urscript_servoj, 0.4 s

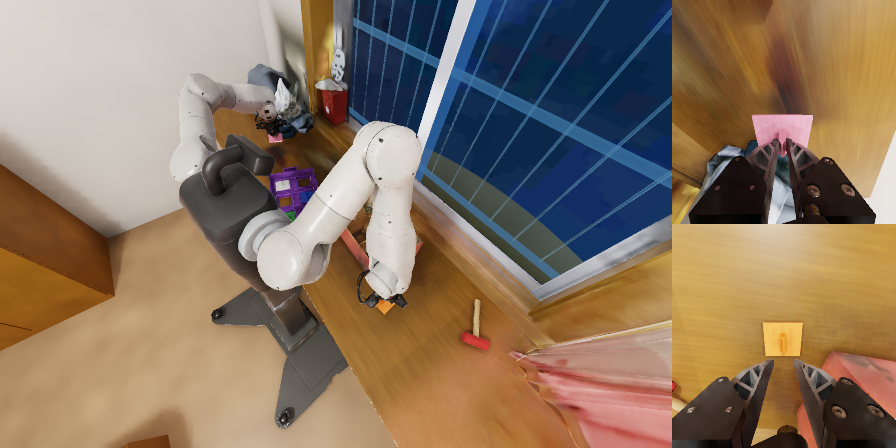R joints 41 -86 -127 -138 -17 24 -24, 224 -354 85, 21 -2 -98, 8 100 0, 30. L joints -29 -33 69 -64 8 -22 -41, 473 591 122, 20 32 -93, -85 53 0, 7. Camera -110 -435 913, 41 40 -82, 70 -71 0
servoj([0.7190, -1.4964, -2.2190, -2.4043, -0.3028, 0.4123, -0.4220]) # right
rq_move(164) # right
servoj([-0.5131, -0.5753, 1.1984, -1.1141, 0.1318, -0.3902, -0.7207]) # left
rq_move(232) # left

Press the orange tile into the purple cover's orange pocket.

servoj([0.6514, -1.4579, -2.1879, -2.3686, -0.2904, 0.4492, -0.3969]) # right
rq_move(162) # right
rq_move(255) # left
